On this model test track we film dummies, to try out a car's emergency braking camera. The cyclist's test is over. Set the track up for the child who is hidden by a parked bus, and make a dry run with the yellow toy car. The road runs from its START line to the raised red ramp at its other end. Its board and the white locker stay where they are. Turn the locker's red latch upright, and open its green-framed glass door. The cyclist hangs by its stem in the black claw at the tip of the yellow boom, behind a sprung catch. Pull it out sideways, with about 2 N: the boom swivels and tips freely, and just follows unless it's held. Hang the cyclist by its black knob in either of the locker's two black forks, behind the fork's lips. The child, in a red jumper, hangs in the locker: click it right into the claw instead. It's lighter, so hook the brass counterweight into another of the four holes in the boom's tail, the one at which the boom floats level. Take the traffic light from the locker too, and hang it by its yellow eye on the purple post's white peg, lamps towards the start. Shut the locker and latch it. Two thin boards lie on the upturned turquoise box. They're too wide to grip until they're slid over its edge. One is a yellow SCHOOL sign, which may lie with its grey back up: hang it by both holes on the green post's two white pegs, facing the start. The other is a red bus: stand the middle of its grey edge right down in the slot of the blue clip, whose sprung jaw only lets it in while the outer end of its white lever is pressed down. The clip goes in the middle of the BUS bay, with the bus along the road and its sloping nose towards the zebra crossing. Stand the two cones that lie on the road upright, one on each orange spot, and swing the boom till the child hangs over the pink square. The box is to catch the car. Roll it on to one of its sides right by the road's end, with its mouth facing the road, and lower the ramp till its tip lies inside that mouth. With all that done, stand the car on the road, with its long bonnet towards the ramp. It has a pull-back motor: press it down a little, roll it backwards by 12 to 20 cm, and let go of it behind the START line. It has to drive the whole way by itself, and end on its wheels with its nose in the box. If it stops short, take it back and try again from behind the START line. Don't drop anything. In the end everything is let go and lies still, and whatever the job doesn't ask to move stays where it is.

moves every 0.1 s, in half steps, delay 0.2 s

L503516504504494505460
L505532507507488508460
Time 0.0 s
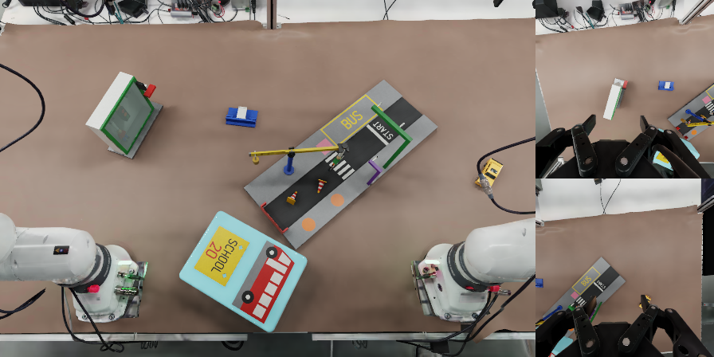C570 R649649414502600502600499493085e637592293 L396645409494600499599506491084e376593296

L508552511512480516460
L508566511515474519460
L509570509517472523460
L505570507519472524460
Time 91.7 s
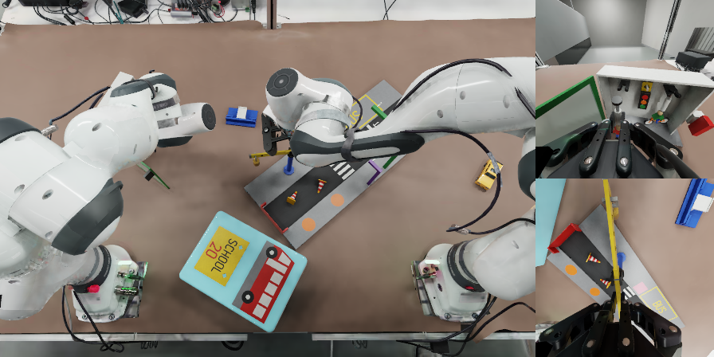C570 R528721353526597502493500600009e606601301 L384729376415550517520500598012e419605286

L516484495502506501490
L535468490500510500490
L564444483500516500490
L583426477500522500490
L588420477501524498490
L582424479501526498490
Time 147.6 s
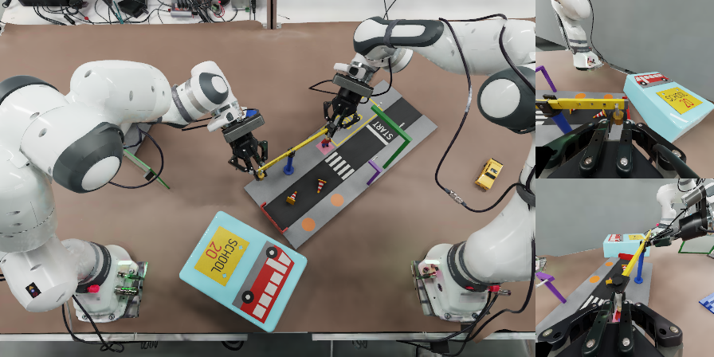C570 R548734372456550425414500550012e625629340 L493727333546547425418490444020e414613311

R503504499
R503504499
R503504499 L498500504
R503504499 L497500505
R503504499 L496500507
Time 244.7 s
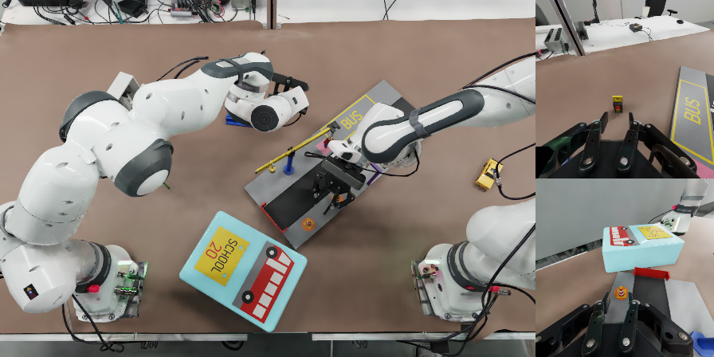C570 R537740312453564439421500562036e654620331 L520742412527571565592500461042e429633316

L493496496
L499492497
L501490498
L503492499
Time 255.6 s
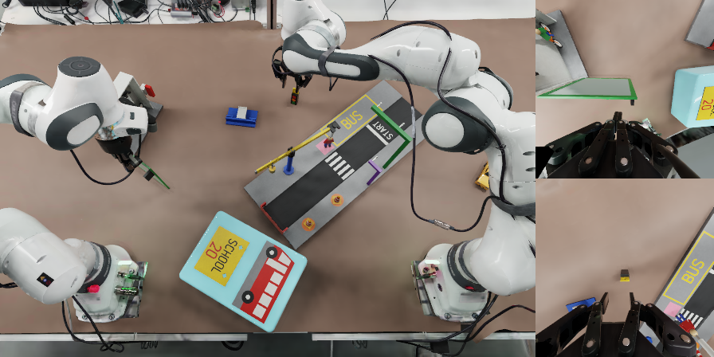C570 R519733418498600493592499461042e599639336 L400708334488598484580500440000e353594252

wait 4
L502522501
L502546501
L509556509
L513562514
L523546529499490502500
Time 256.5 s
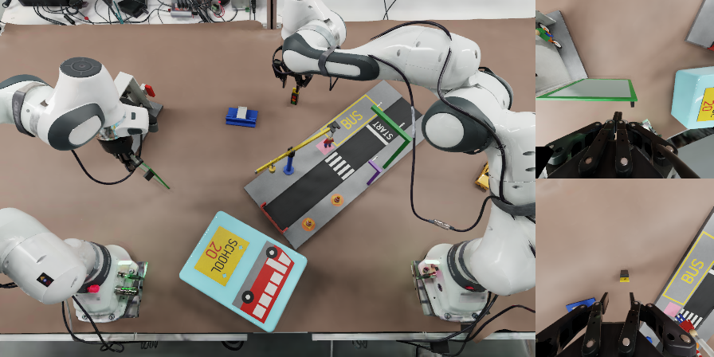C570 R519733418498600493592499461042e599639336 L401710335488598484580500440000e354593254

L533530541499478502500
L541514554499464502500
L546504566499454502500
L542502569499452502500
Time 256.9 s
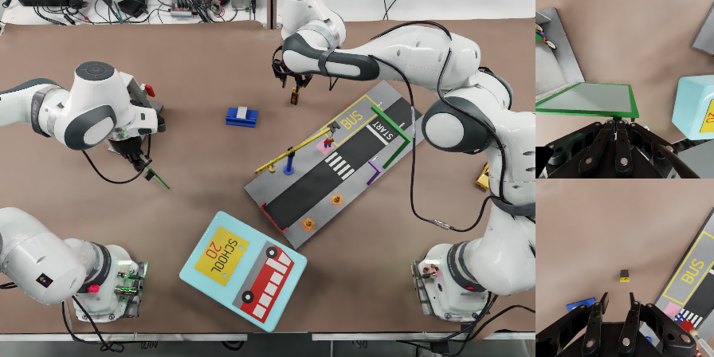C570 R519733418498600493592499461042e599639336 L405716339489598483585500447000e359591263

L536504567500454500500
L530504566500454500500
L525504566500454500500
L521502566500454500500
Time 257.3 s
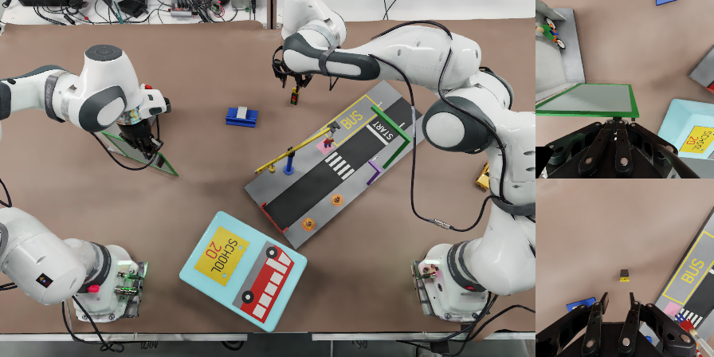C570 R519733418498600493592499461042e599639336 L411716349494598480595500469000e366589272

L517502566500454500500
L512502566500456500500
L508502566500458500500
L503502570500456500500
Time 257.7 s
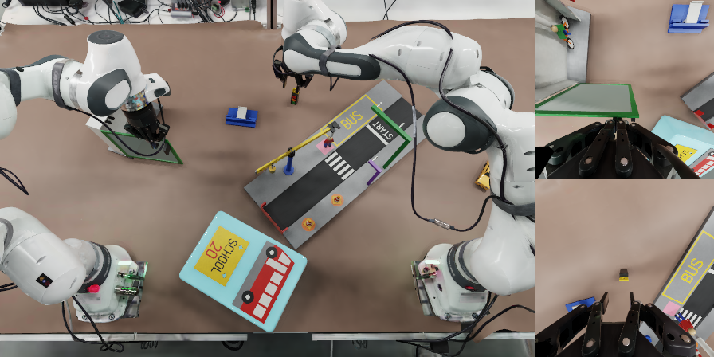C570 R519733417498600493592499461042e599638336 L414716357498598479600500491000e371589279

L499502572500454500500
L494502574502454501500
L490502572502454501500
L488502568500456500500
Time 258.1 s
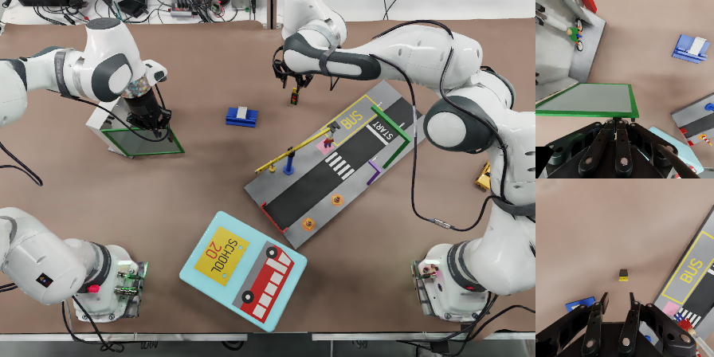C570 R519733417498600493592499461042e599638336 L415716367503598479599500513000e375590286

L485502565500456500500
L482500567500456500500
L477500567500454500500
L474500568503454499500
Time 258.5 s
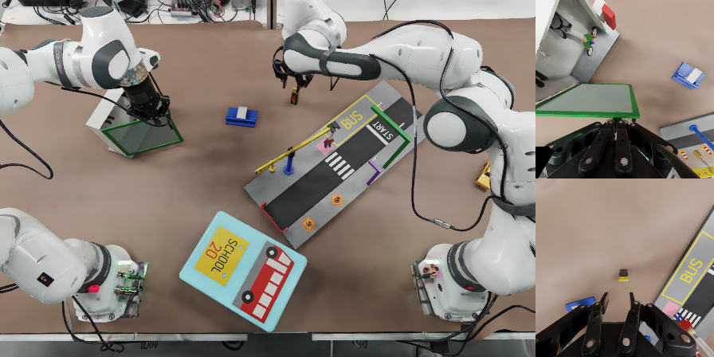C570 R519733417498600493592499461042e599638336 L413716376507598480594501534000e377592291

L470500568503454499500
L467500564503454499500
L465500561500456500500
L462500557500456500500
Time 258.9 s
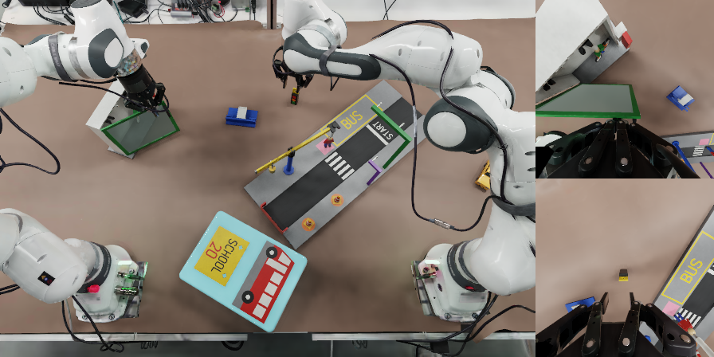C570 R519733417498600493592499461042e599638336 L410716385511598482584500554000e379593295

L460500558500456500500
L453498557500452500500
L448498558501450498500
L446498553503452499500
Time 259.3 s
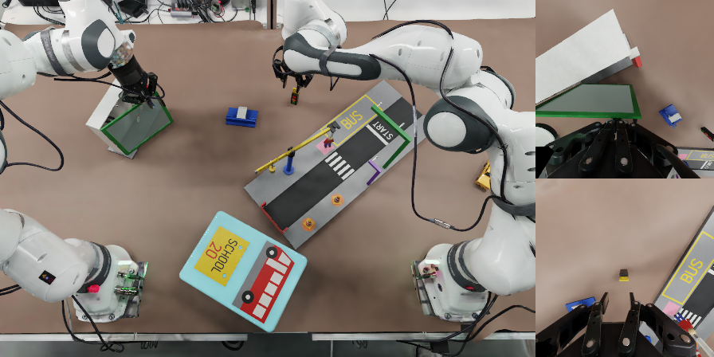C570 R519733417498600493592499461042e599638336 L405716393514598485570501571000e380594299

L447498547503456499500
L458498536500464500500
L466498529500470500500
L470498525501474498500
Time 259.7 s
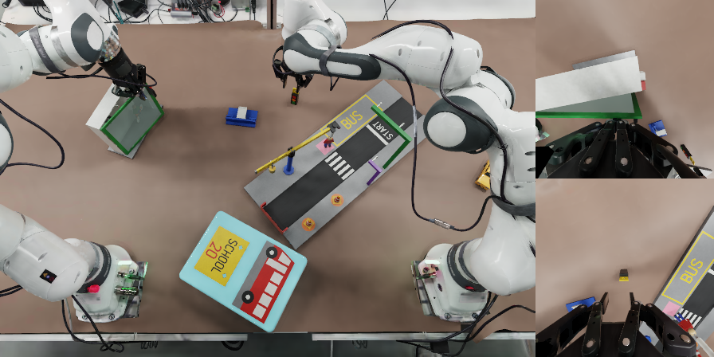C570 R519733417498600493592499461042e599638336 L398716400517598489553501585000e379595302

L475498521501478498500
L474498518501482498500
L475498516503482499500
L478498515503486499500
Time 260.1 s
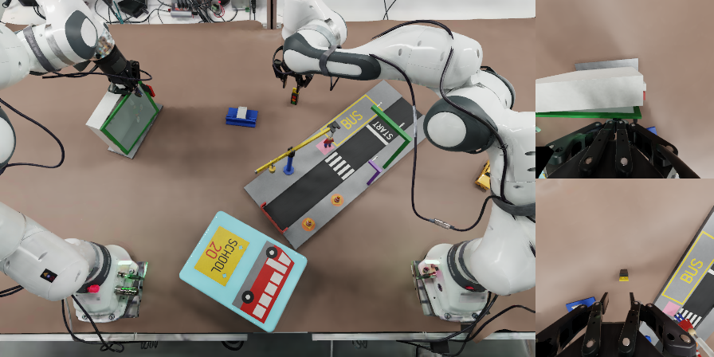C570 R519733417498600493592499461042e599638336 L395716402518598490544501590000e379596303

L479498514503486499500
L477498513501486498500
L481498510501488498500
L484498509500490500500
